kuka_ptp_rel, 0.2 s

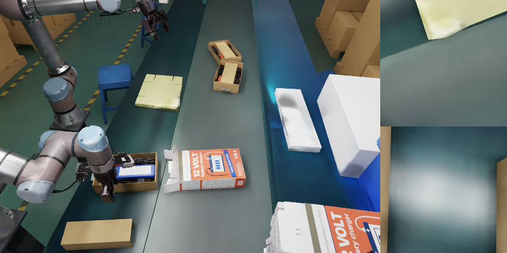R joints 93 -88 120 -122 -90 -8, 438 -149 117, 0 0 -100, -21 98 0, 70. L joints 107 -95 93 -112 -107 34, 509 512 423, 47 -17 -87, 35 94 0, 87. Camera 789 -594 961, -10 70 -71, 99 14 0

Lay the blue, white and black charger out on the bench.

R: PTP_REL {A1 6.79, A2 5.43, A3 -4.38, A4 -1.09, A5 0.06, A6 6.80}
R: GRIP(69.2)
L: GRIP(87.6)
